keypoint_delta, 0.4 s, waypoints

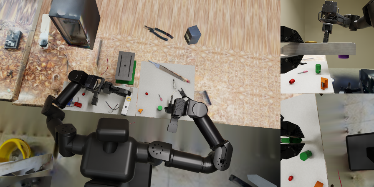R 187 1332 269, -5 99 14, -97 -8 23, 13. L -68 1294 368, 96 7 -28, -8 100 -2, 26. Camera 1445, 0 96 28, 100 0 0

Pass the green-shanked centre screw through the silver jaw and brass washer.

R510385537425492507459484513 L500500500502474500498526499
